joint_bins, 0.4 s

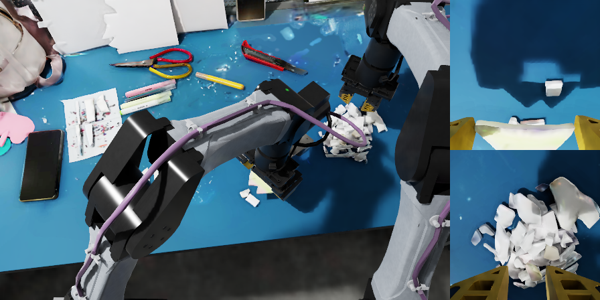R joints -3 126 107 -71 0 27, 425 -252 78, -1 0 -100, -50 -87 0, 23. L joints -47 123 94 -64 0 -2, 269 -58 43, -4 4 -100, -71 -71 0, 70. Camera 0 -5 719, 44 4 -90, 2 -100 -3

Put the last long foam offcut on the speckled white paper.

128 128 128 128 128 128 64 128 129 129 128 128 128 180
